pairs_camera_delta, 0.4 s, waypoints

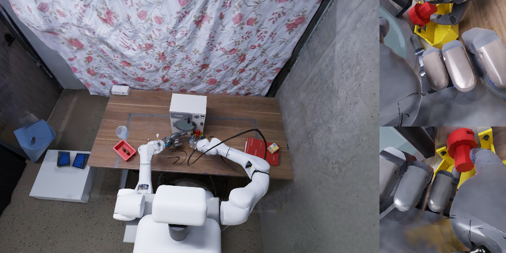R 59 71 1495, 22 -66 72, 88 -18 -43, 19, tips -60 -147 230, -61 -178 229, -25 -141 141, -5 -144 132, 11 -151 128. L -29 47 1455, 95 -32 1, 14 44 89, 31, tips -71 143 216, -72 187 220, -35 149 126, -21 153 116, -2 162 108. Camera 1383, 2 -52 -86

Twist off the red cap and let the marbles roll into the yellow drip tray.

R: position x=-2 y=+8 z=-6 rotation rx=+0.0 ry=-0.1 rz=+0.0 grip=-18 thumb thumb_x=+0 thumb_y=+1 thumb_z=+0 index index_x=+0 index_y=+0 index_z=+0 | L: position x=+0 y=+0 z=+0 grip=+2 thumb thumb_x=+0 thumb_y=+0 thumb_z=+0 index index_x=+0 index_y=-1 index_z=+0 middle middle_x=+0 middle_y=+0 middle_z=+0
